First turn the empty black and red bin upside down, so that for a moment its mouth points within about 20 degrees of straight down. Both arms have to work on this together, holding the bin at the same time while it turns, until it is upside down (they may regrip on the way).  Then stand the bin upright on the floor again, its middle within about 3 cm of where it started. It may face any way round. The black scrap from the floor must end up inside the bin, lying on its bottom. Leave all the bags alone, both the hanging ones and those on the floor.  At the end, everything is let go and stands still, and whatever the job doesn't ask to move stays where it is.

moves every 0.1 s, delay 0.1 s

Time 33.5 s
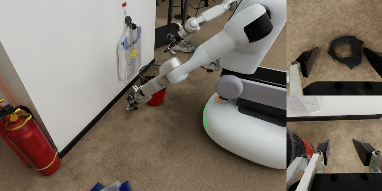C540 R545664590449581530551500586048e663575602 L475744504468586539576500564089e537610427

L501498500500500500480
L500498501500500500480
L499498501500500500460
L500500499500500500460
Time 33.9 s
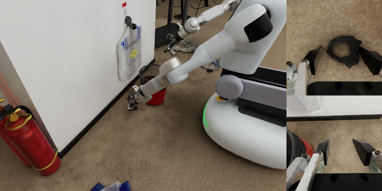C540 R545664590449581530551500586048e663575602 L475743504468586539576499564069e537610426

L500501498499500500460
L501501498499500500460
L501501499500500500460
L501501499500500500460
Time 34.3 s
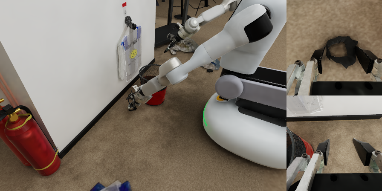C540 R545664590449581530551500586048e663575602 L475743504467586539576500565058e536609426

L502492498
L502483498
L502467500
L504456503
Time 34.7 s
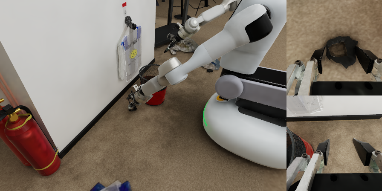C540 R545664590449581530551500586048e663575602 L476739501467587537576501565058e534607422

L504470506
L504488509
L504498506
L501499503
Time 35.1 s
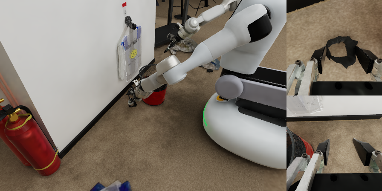C540 R545664590449581530551500586048e663575602 L476730501467586538576500565058e531601415

L501499503
L501499503
L501499502
L501499502
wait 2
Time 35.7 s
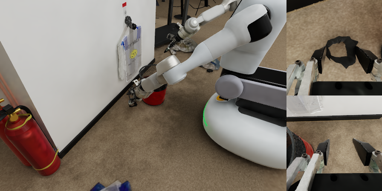C540 R545664590449581530551500586048e663575602 L477730502468586539576500564058e531600414

hold
L501488499
L502477497
L502458497
L504447498500500499490
L507441502
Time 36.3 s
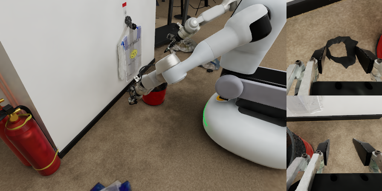C540 R545664590449581530551500586048e663575602 L477719499467587537576500565058e529595407

L509440505500501499490e498477472
L512441506499501498490e499479477
L512441508500500497490
L514442511499500497490
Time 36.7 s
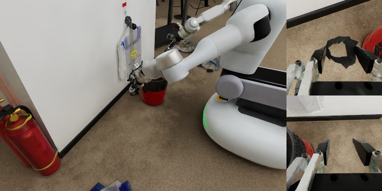C540 R545664590449581530551500586048e663575602 L481696499470589535575499566058e528585397

L516444512498500497490
L522447519498500497490
L525451521498499496490
L527465524498500496490e488478518
